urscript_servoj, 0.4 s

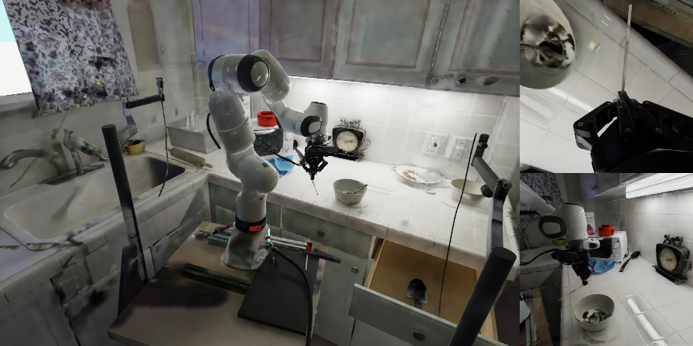R joints -41 -21 12 -156 7 137 -53, 334 -186 70, 1 1 -100, -34 94 0, 4. Camera -877 -304 676, 86 26 -44, 29 -96 0
servoj([-0.7087, -0.3625, 0.2109, -2.7305, 0.1137, 2.3869, -0.9252])
rq_move(244)

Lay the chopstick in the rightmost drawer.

servoj([-0.7067, -0.3658, 0.2092, -2.7279, 0.1155, 2.3832, -0.9359])
rq_move(255)
